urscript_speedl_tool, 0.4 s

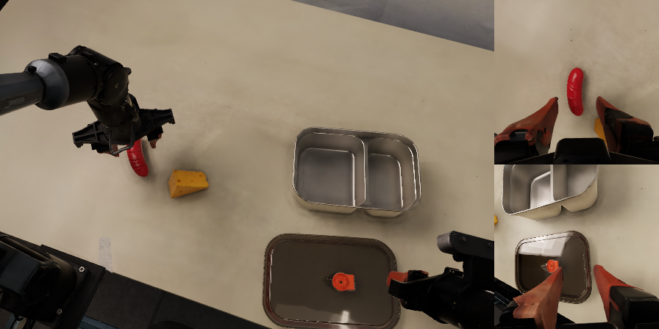R 248 648 110, -30 85 42, 92 37 -9, 46. L -206 665 357, -4 100 6, 95 2 30, 59. Camera 720, 0 90 43, 100 0 0

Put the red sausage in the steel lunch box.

speedl(in_tool([0.000, 0.000, 0.000, 0.00, 0.00, 0.00]), a=5) # right
rq_move(141) # right
speedl(in_tool([0.000, -0.001, 0.035, 0.00, 0.00, 0.00]), a=5) # left
rq_move(108) # left
